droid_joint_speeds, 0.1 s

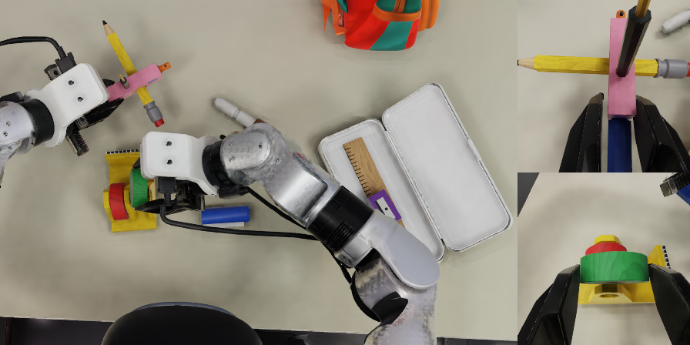R joints -70 -23 48 16 33 29 50, 278 106 78, -11 85 -51, 99 14 1, 45. L joints -67 69 -58 19 -48 13 -33, 392 158 77, 57 -57 -59, -81 -53 -26, 17. Camera 60 -42 913, 28 2 -96, 6 -100 0

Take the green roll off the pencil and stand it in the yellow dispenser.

[-0.22, 0.12, 0.17, 0.02, -0.08, 0.35, -0.07, 1.00, 0.00, 0.00, 0.00, 0.00, 0.00, 0.00, 0.00, 1.00]
